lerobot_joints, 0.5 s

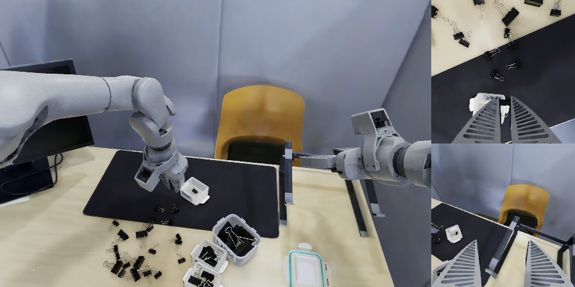R joints -49 -73 -14 -123 113 -64 -32, 595 -211 290, 70 32 -64, 42 -91 0, 88. L joints -24 27 130 -72 50 -52 -17, 634 169 83, 27 -4 -96, 41 91 7, 17. Camera 20 12 800, 76 5 -65, 9 -100 3
{"right_j1.pos": -48.7, "right_j2.pos": -72.8, "right_j3.pos": -13.8, "right_j4.pos": -122.7, "right_j5.pos": 112.5, "right_j6.pos": -64.0, "right_j7.pos": -32.1, "right_grip.pos": 74, "left_j1.pos": -23.9, "left_j2.pos": 26.8, "left_j3.pos": 129.7, "left_j4.pos": -71.7, "left_j5.pos": 49.7, "left_j6.pos": -51.5, "left_j7.pos": -16.8, "left_grip.pos": 14}

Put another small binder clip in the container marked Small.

{"right_j1.pos": -48.7, "right_j2.pos": -72.8, "right_j3.pos": -13.8, "right_j4.pos": -122.7, "right_j5.pos": 112.5, "right_j6.pos": -64.0, "right_j7.pos": -32.1, "right_grip.pos": 75, "left_j1.pos": -19.4, "left_j2.pos": 22.2, "left_j3.pos": 126.7, "left_j4.pos": -70.7, "left_j5.pos": 59.9, "left_j6.pos": -46.5, "left_j7.pos": -15.0, "left_grip.pos": 7}
